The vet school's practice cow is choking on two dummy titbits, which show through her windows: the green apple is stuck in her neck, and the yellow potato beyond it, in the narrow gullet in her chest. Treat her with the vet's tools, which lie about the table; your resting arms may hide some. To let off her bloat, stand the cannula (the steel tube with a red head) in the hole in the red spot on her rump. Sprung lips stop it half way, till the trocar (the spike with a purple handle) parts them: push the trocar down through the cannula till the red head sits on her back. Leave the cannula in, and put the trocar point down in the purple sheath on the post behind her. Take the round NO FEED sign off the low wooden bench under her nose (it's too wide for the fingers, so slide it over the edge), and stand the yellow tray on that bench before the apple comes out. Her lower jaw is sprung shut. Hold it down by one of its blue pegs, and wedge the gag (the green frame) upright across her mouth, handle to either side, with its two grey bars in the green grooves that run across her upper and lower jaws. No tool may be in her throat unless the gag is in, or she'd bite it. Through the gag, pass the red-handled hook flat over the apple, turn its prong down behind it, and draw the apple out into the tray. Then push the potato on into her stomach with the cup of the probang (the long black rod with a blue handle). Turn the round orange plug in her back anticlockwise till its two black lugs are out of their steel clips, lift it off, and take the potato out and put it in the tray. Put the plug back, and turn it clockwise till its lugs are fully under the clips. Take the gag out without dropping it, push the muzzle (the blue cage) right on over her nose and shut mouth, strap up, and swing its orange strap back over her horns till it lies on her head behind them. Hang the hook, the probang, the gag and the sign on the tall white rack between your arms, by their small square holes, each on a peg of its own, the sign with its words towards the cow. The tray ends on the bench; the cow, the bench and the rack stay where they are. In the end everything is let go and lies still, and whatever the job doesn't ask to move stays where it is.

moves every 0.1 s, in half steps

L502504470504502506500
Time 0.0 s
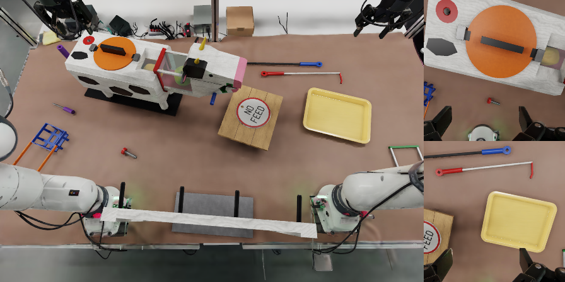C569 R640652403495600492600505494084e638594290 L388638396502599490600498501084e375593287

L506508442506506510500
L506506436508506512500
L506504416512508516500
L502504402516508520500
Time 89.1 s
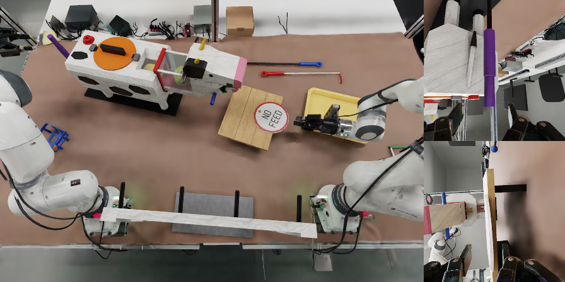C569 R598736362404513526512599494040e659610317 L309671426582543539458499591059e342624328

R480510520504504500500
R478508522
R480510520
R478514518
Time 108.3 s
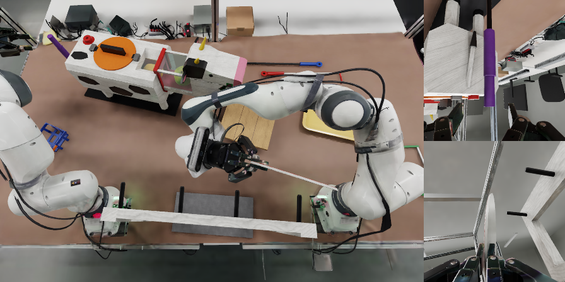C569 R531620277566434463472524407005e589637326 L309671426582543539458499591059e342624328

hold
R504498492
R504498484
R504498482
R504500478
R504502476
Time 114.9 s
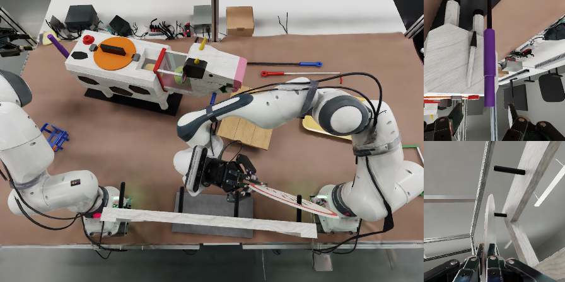C569 R530622265565433464473524407005e586636322 L309671426582543539458499591059e342624328

R504510486
R504508490
R506508492
R506508494
R506508494
R506508494
R506508494
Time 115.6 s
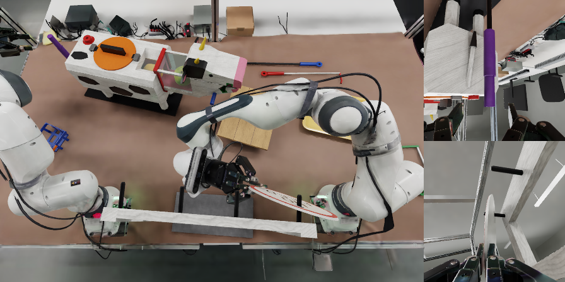C569 R530622264565433464473524407005e585636322 L309671426582543539458499591059e342624328

R506508494
R506508494
R506508496
R508506500
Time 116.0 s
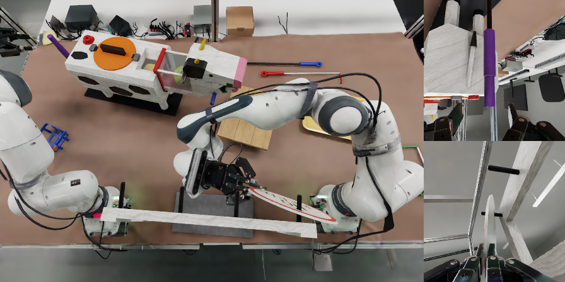C569 R529623263565433463472525407005e585636322 L309671426582543539458499591059e342624328

R508502502
R508502504
R506500504
R506500504
R506500506
R508500506
R508500506
R508500506
R508500506
R508500506
R506500506
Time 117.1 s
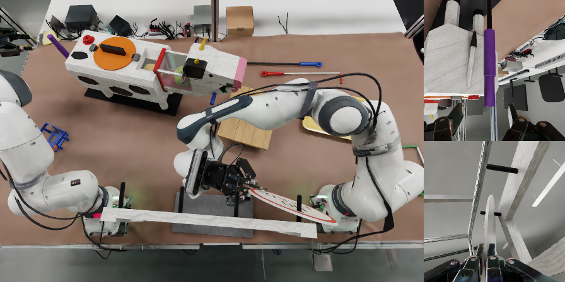C569 R530623263565434463472525407005e585636322 L309671426582543539458499591059e342624328

R506500506
R504500506
R504500508
R504500508
R504500508498500500521
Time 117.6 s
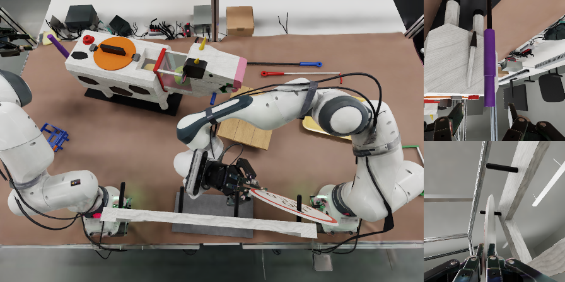C569 R530623263565434462472525407005e585636322 L309671426582543539458499591059e342624328

R504500506498500500521
R504500506498498500521
R504500506498498500511
R502500506
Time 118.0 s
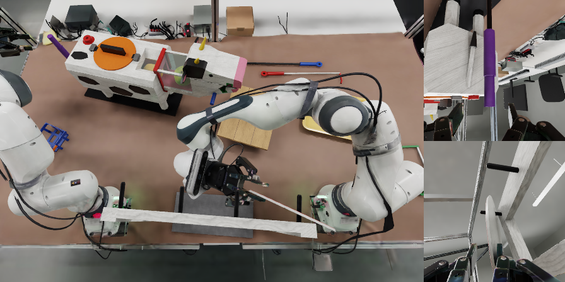C569 R530623263565434463472525407026e586636322 L309671426582543539458499591059e342624328

R502502506
R502502508
R502502508
R502502508
R502502508
R502502508
R488516516
R474532524
R458548532
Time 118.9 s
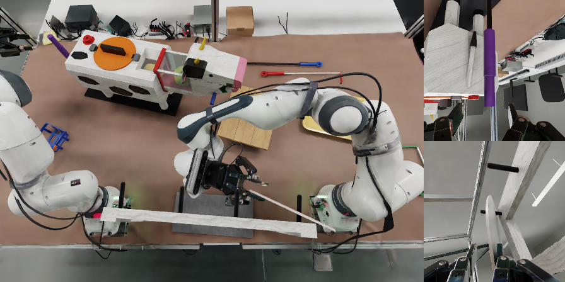C569 R530624263565434462472525408026e585637323 L309671426582543539458499591059e342624328

R444560540498498498500
R452562556492500488500
R466560568488502476500
R502542574482506466500
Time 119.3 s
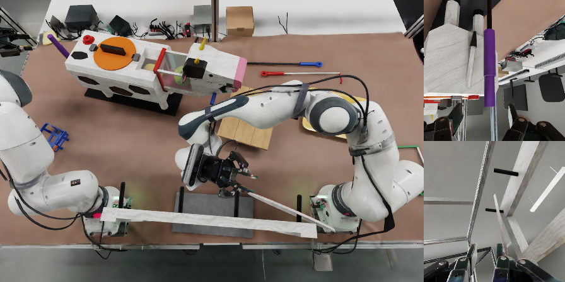C569 R525632270560430461470525408026e585642326 L309671426582543539458499591059e342624328

R530520578478510456500
R552502578478514450500
R564492572482516448500
R552488550490516454500
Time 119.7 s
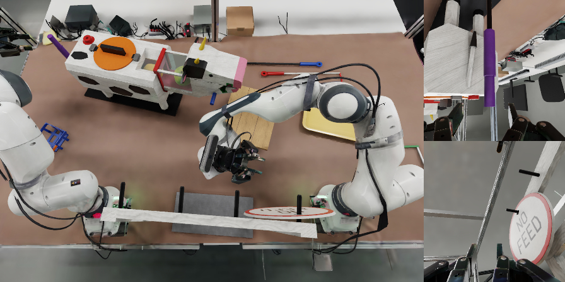C569 R533636283543416467470521407026e597642334 L309671426582543539458499591059e342624328

R550490540498518458500
R546496536506518460500
R544502538510520460500
R546508544514522460500
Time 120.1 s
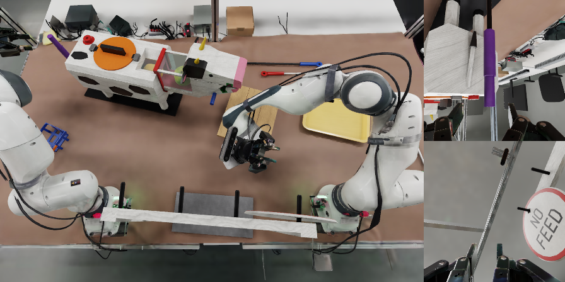C569 R544637290527411464466526410026e611634337 L309671426582543539458499591059e342624328

R546514550516522462500
R548516552520522464500
R532510536516514472500
R536514534520512474500
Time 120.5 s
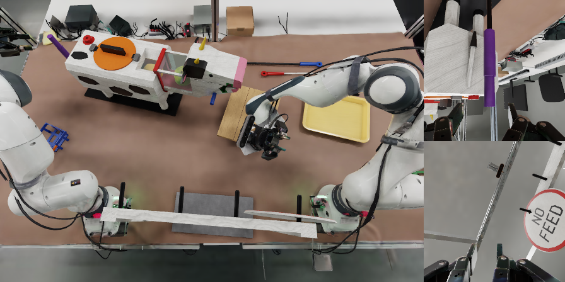C569 R552641299509411456461537416026e624625335 L309671426582543539458499591059e342624328

R544518530522510476500
R554526536526510474500
R544520530522508478500
R550520536522508478500
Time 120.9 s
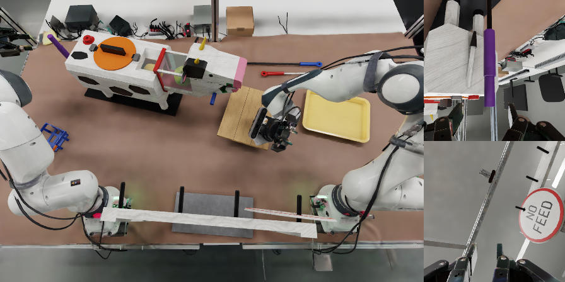C569 R559645305497415448460548422026e632620332 L309671426582543539458499591059e342624328

R554522536524506478500
R562528540526506476500
R548520532520504480500
R552520536520506478500
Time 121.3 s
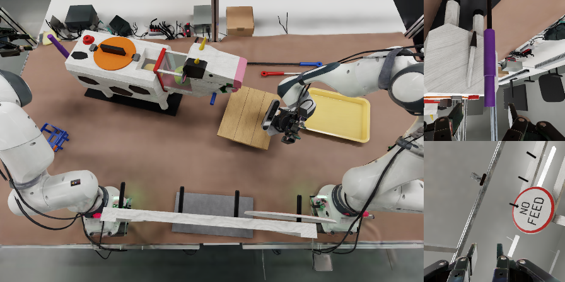C569 R568650311487421441461559430026e638616329 L309671426582543539458499591059e342624328

R556522534522506476500
R562528538524506474500
R550522532520506478500
R550524536520506476500
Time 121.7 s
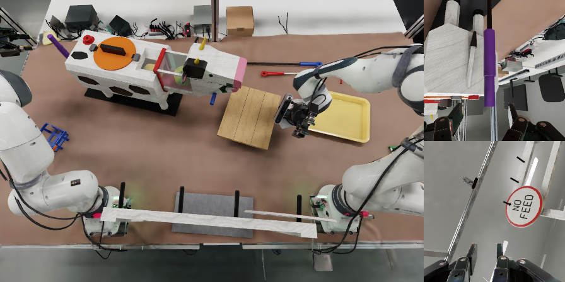C569 R577655316476427435464568437026e643613326 L309671426582543539458499591059e342624328

R554528538520506474500
R560536542524506472500
R546528538520506476500
R548530540520506474500
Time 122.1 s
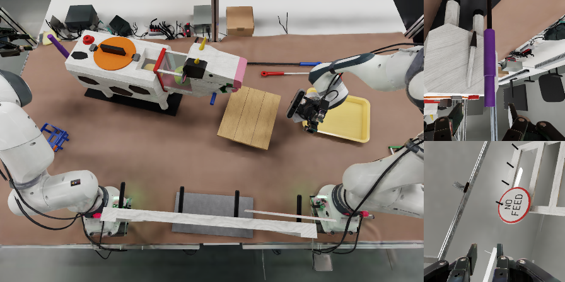C569 R586660321466435432468576444026e648611323 L309671426582543539458499591059e342624328

R552534540520508472500
R562540542522508470500
R550530538518506474500
R554530540516508474500
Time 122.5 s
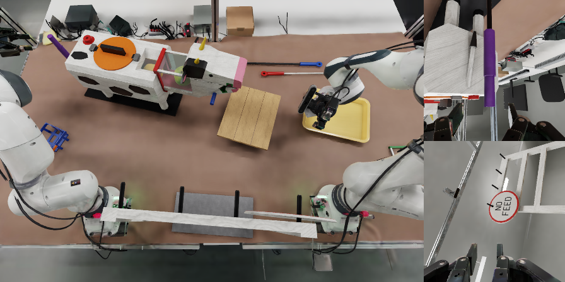C569 R595665325455444430473583451026e652610321 L309671426582543539458499591059e342624328

R558534540516510472500
R566540540516510468500
R554532536514508474500
R558532538512510472505
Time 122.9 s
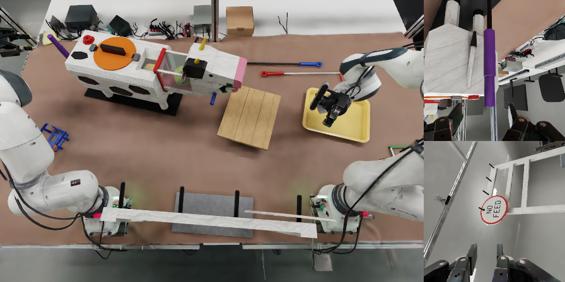C569 R604671329445454430479588458026e656610319 L309671426582543539458499591059e342624328

R560534536512512472505
R570540538514514470505
R558530534510510474500
R562532534510512474500
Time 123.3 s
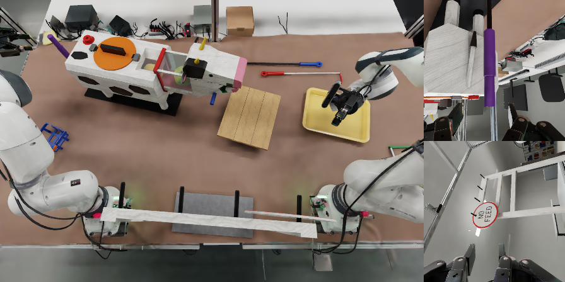C569 R613676332436462433485592463031e659610317 L309671426582543539458499591059e342624328

R564536534510512472500
R572542536510514470500
R560532532508512474500
R564532534508514474500
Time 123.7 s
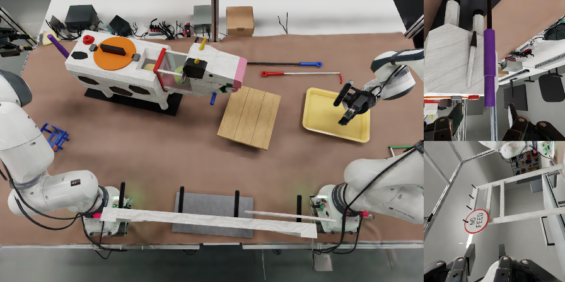C569 R623682336426473438492595468031e663610315 L309671426582543539458499591059e342624328

R568536534508516474500
R576542534508518472500
R564532530506514476500
R568534530506516476500
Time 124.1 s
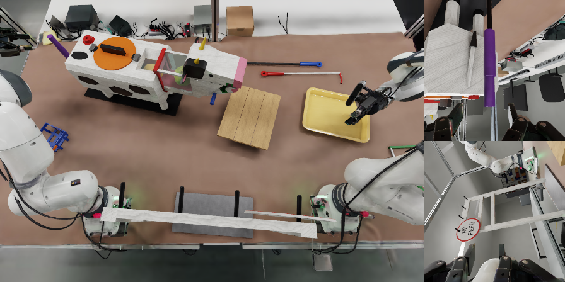C569 R633688339418483445498596472031e667610313 L309671426582543539458499591059e342624328

R570538530506516476500
R578546532506518474500
R566536528504514478500
R570538530504516480500
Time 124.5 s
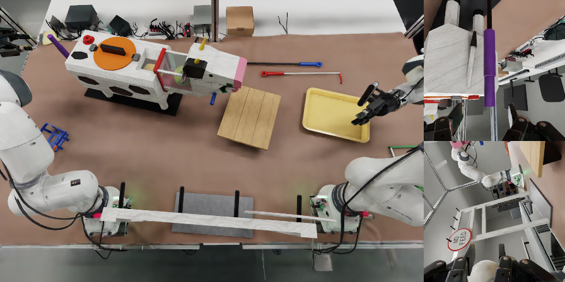C569 R641693341412492452505597475031e669610311 L309671426582543539458499591059e342624328

R574544530504518478500
R582552534506520476500
R570542530504516482500
R574544530504516482500
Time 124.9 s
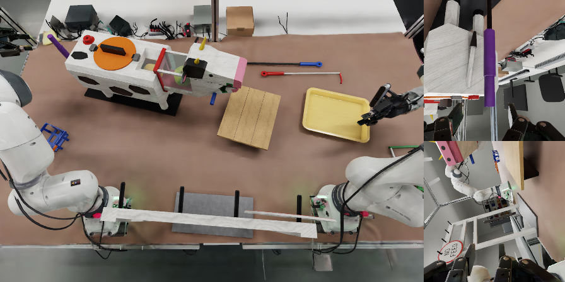C569 R652699343407503464512597477031e672610309 L309671426582543539458499591059e342624328

R576550532506516482500
R584558534506520480500
R572548530504516484500
R574550532506516484500
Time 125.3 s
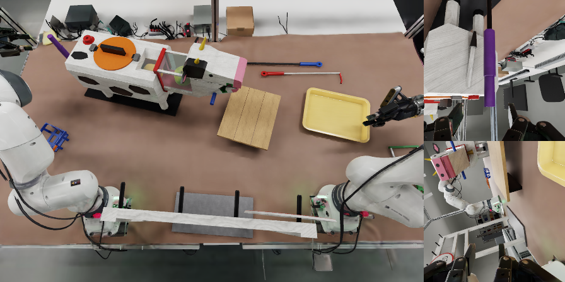C569 R662706345404513474519596479031e675611307 L309671426582543539458499591059e342624328

R576552536508518484500
R584558540508520480500
R568546538506516486500
R572546540506518484500
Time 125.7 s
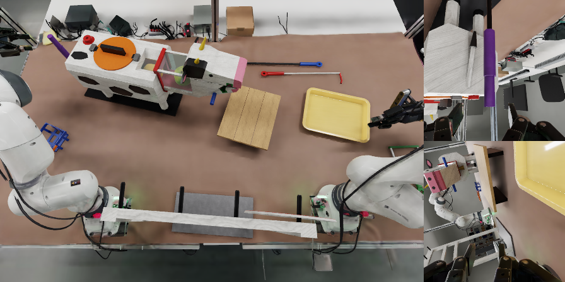C569 R671713347404523483526595480031e678612307 L309671426582543539458499591059e342624328

R574550546508520484500
R582556552510522480500
R568542550508520486500
R570542556510520486500
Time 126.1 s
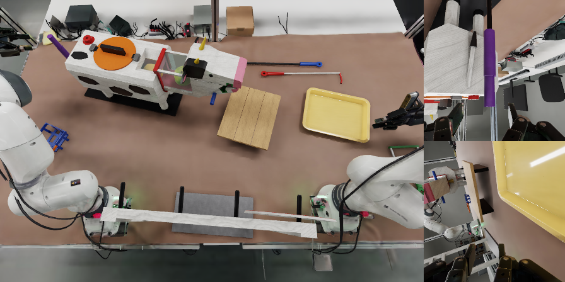C569 R680720349406532491533593481031e680614306 L309671426582543539458499591059e342624328

R574546560510522484500
R582552564512522480500
R568542558510518484500
R572540558510518484500
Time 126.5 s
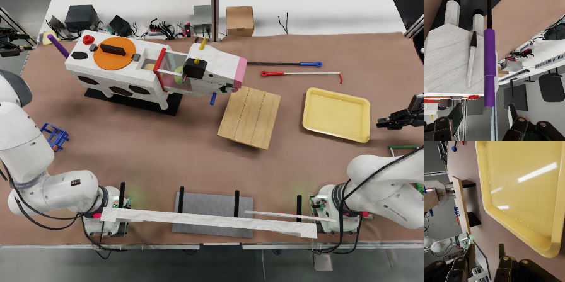C569 R689727353409541500541590483031e682615306 L309671426582543539458499591059e342624328

R576544562512518482500
R584550566512520478500
R570540560510518484500
R568542560510518482500
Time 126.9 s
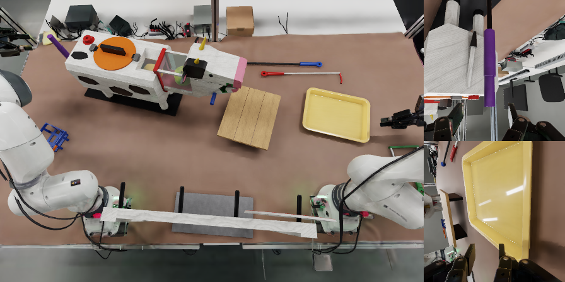C569 R700734357415552509550585483031e684617306 L309671426582543539458499591059e342624328

R564544562510516482500
R564544562510516482500
R556540558510514486500
R550532554510512488500
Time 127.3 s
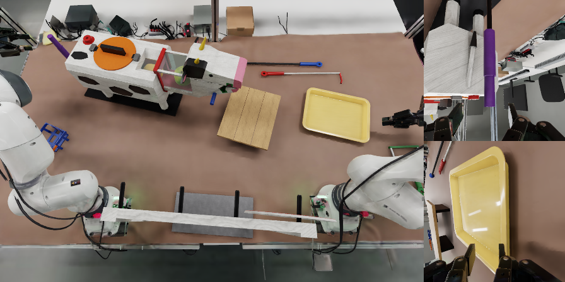C569 R707740361421559515557580484031e685618307 L309671426582543539458499591059e342624328

R530530550508510492500
R516526546506508496500
R506522544504508498500
R500520544504506498500
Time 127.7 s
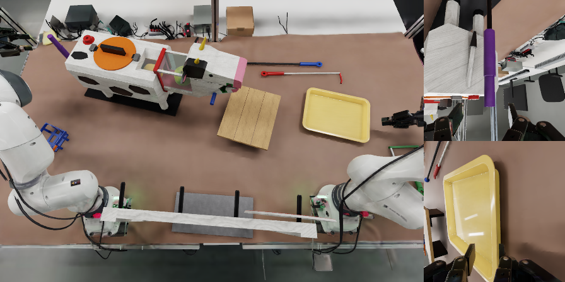C569 R709743363423561518559579484031e686619308 L309671426582543539458499591059e342624328

R496520544504506498500
R492518544504506498500
R490518544504506498500
R492514540504506498500
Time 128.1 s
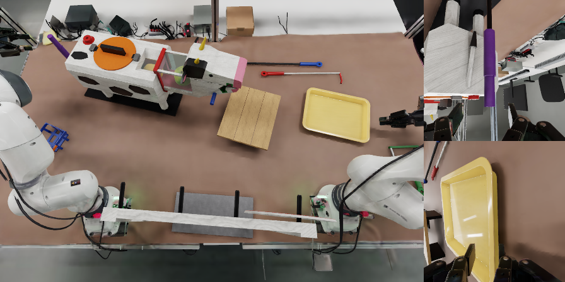C569 R708746364424562518560579484031e686620308 L309671426582543539458499591059e342624328

R494510536504506500500
R498506534504506500500
R500506532504506500500
R500504532504506500500
R500504532502506500500
R500504532502506500500
R502504532502506500500
R502504532502506500500
R502504532502506500500
R502504532502506500500
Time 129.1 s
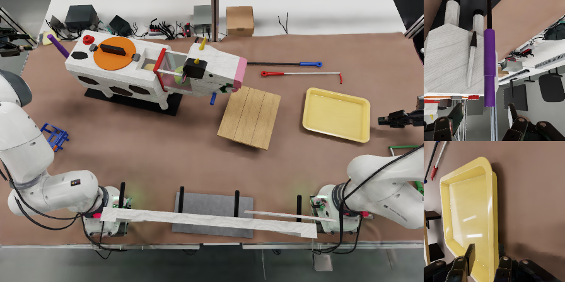C569 R707746365424562519560579484031e686620309 L309671426582543539458499591059e342624328

R502504532502506500500
R502504528
R502504518
R504502510
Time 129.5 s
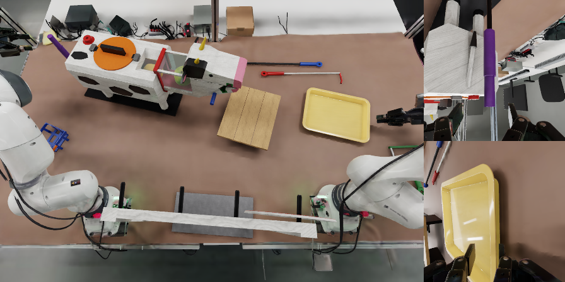C569 R706747368424562521560579484031e685620310 L309671426582543539458499591059e342624328

R508502506
R510500506
R510500506
R508500506
R508500506
R508500506
R508500506
R508500506
R508500506
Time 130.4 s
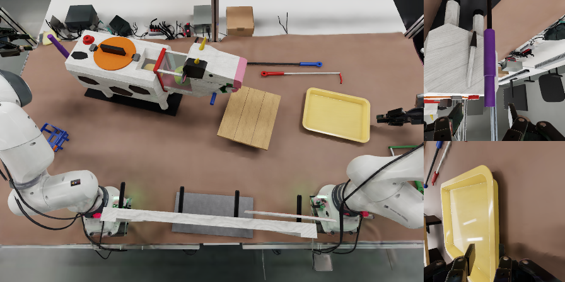C569 R707747368424562521560579484031e685620310 L309671426582543539458499591059e342624328

R504500504
hold
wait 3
R484508506
R470518510
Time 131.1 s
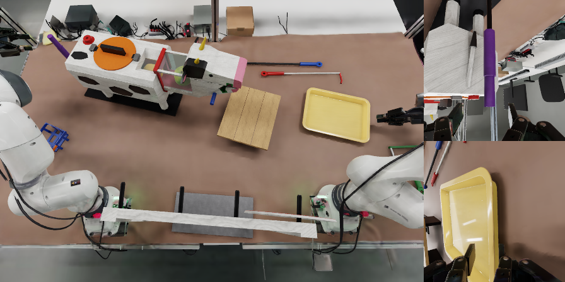C569 R707747369425562521560578484031e685621310 L309671426582543539458499591059e342624328

R468520508
R462524506
R462524504
R464520502
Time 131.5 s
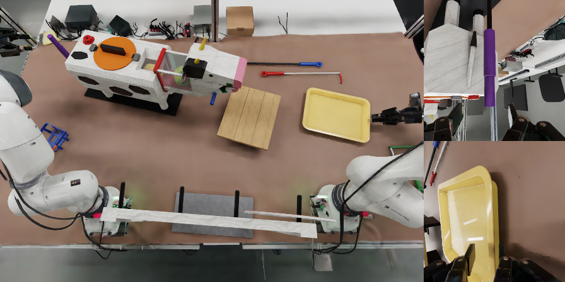C569 R703751371424561521559579483031e685622313 L309671426582543539458499591059e342624328

R466516500
R472512500
R476510498
R476510498
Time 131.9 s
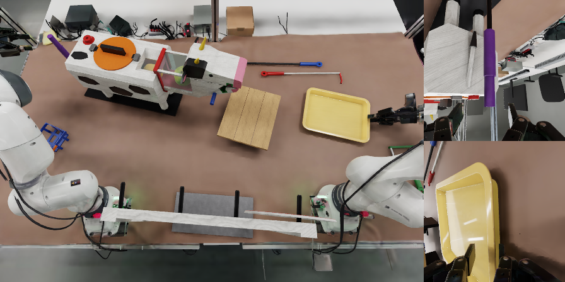C569 R700752372424561520559579482031e684622313 L309671426582543539458499591059e342624328

R476510500
R474512500
R476508498
R482506496
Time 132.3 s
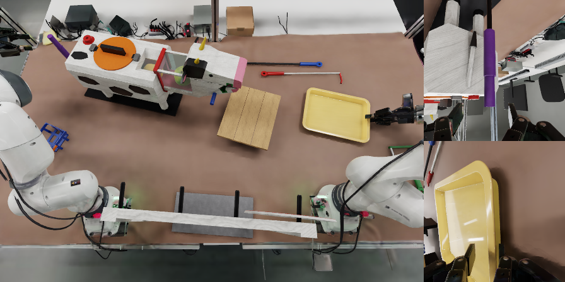C569 R698754372424561520559579482031e684622314 L309671426582543539458499591059e342624328

R486504496
R488502496
R490502496
R490502494
R488502494
R488500494
R488500494
R490500494
R490500496
R490500496
R490500496
R490500494
R490500494
R490500494
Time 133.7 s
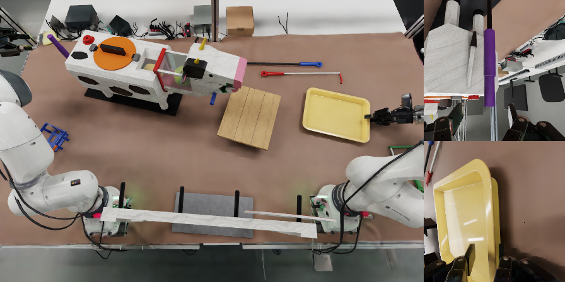C569 R698754372424562520559579482031e684622314 L309671426582543539458499591059e342624328

R490498496
R492498496
R492496496
R496494496
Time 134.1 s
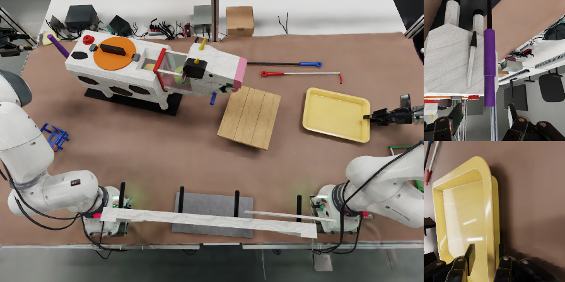C569 R697755372424562520559579483031e684622314 L309671426582543539458499591059e342624328

R498492496
R498490498
R498490498
R498490498
R500490496
R500490496
R500490496502500500470
R500490496502500500470
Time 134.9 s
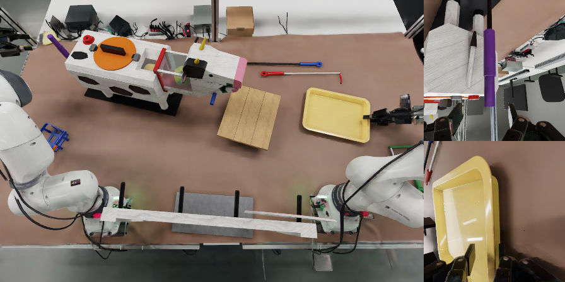C569 R696755372424562520559579483024e684622314 L309671426582543539458499591059e342624328

R500490496502500500470
R498490496502500500484
R498490496502500500486
R498490496502500500486
R498490496502500500486
R498490496
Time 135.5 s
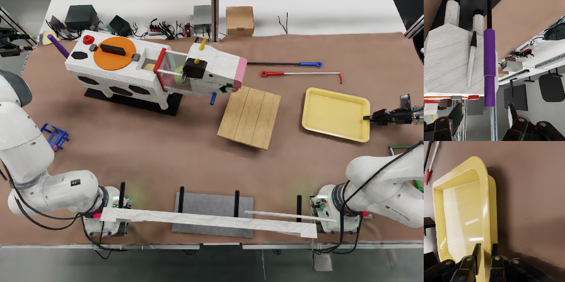C569 R697755372424562521560579483014e684622314 L309671426582543539458499591059e342624328

R498492496
R500494498
R500496498
R502472500
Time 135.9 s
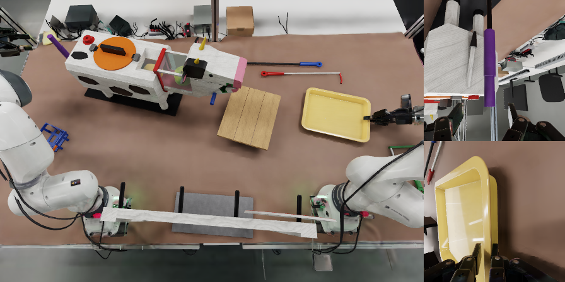C569 R696754372424562521559579484014e683620313 L309671426582543539458499591059e342624328

R502448500
R502418500
R500394498
R498390494
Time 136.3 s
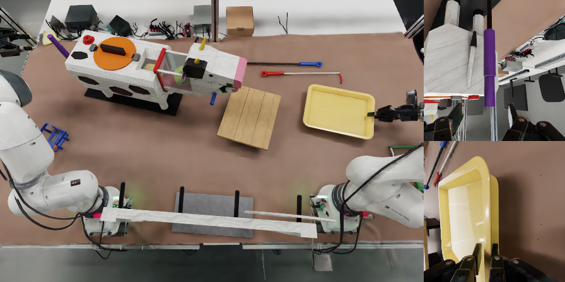C569 R697747373425562523560578486014e681617311 L309671426582543539458499591059e342624328

R496398488494500504490
R496432482492498504490
R496464480490498504490
R496488478490496504490
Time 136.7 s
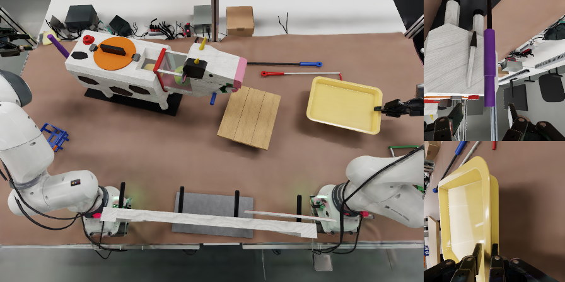C569 R697734374426562526560579486014e676610306 L309671426582543539458499591059e342624328

R498498480490496504490
R498500480490496504490
R502498484490494502490
R504498484490494502490
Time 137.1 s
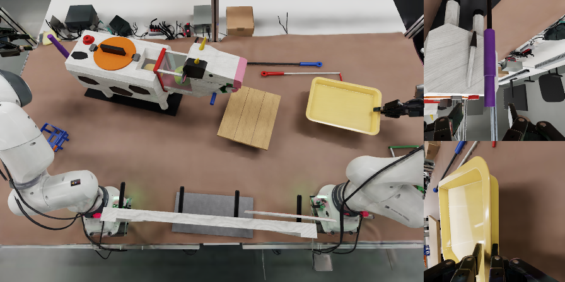C569 R696735373425561525560579485014e676610306 L309671426582543539458499591059e342624328

R504496486490494502490
R504496486490494502490
R504496486490496502490
R504496486490496502490
R504496486490496502490
R504496486490496502490
R504496486490496502490
R504496488492496502490
R504494496496496502490
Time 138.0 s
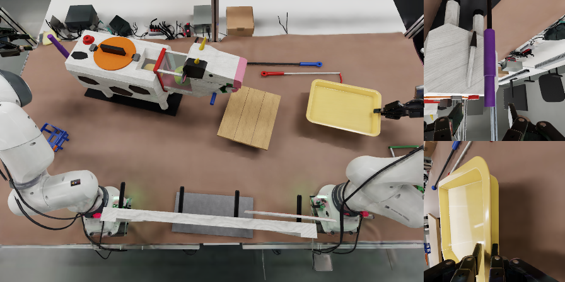C569 R696735371425562523559579483014e676610305 L309671426582543539458499591059e342624328

R506496502
R504496504
R504498504
R504500502
R504500502
R504500502
R504500504
R504500504
R504500504
R504500504
R502502502
